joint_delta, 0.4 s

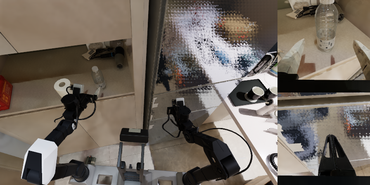R joints 26 84 -36 -38 -18 1, 377 -208 284, 95 15 -27, 15 -99 1, 0. L joints -8 71 -52 -17 2 1, 368 269 396, 98 -14 -17, -14 -99 -1, 92. Camera -94 -30 1048, 57 4 -82, 6 -100 -1

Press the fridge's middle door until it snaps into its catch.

R513442469600480511500 L500498499501500500501
